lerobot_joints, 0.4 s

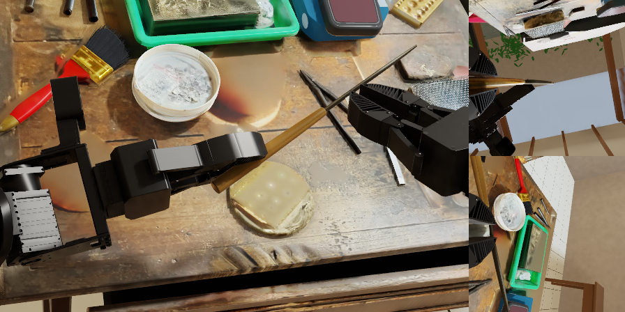R joints 59 -135 -54 -88 -105 7 18, 651 -94 192, 57 73 -38, 77 -63 -4, 14. L joints 93 130 76 -101 157 -1 -28, 574 7 155, 52 -84 16, -28 2 96, 14. Camera 129 51 730, 60 -4 -80, 21 -96 20
{"right_j1.pos": 59.4, "right_j2.pos": -134.7, "right_j3.pos": -54.3, "right_j4.pos": -88.3, "right_j5.pos": -104.7, "right_j6.pos": 7.1, "right_j7.pos": 17.6, "right_grip.pos": 15, "left_j1.pos": 93.4, "left_j2.pos": 129.9, "left_j3.pos": 75.7, "left_j4.pos": -101.0, "left_j5.pos": 156.6, "left_j6.pos": -1.5, "left_j7.pos": -28.0, "left_grip.pos": 15}

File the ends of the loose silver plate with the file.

{"right_j1.pos": 59.4, "right_j2.pos": -134.7, "right_j3.pos": -54.3, "right_j4.pos": -88.3, "right_j5.pos": -104.7, "right_j6.pos": 7.1, "right_j7.pos": 17.6, "right_grip.pos": 9, "left_j1.pos": 92.6, "left_j2.pos": 132.5, "left_j3.pos": 76.1, "left_j4.pos": -96.8, "left_j5.pos": 157.2, "left_j6.pos": 1.6, "left_j7.pos": -28.2, "left_grip.pos": 0}
